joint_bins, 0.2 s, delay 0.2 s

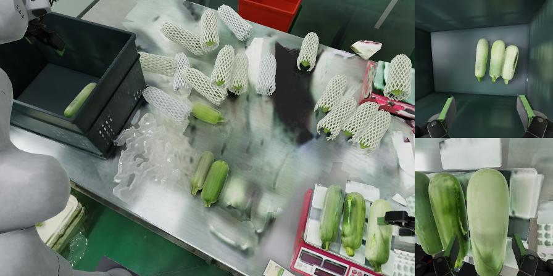R joints -15 17 -13 -112 23 117 -43, 533 -456 180, 0 33 -94, 6 -94 -33, 78. L joints 18 11 25 -89 -5 118 40, 533 715 444, 25 22 -94, 10 -97 -20, 88. Camera 160 -5 1032, 43 20 -88, 42 -91 0

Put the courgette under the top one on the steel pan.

138 99 134 106 99 135 160 228 128 128 128 128 128 128 128 255
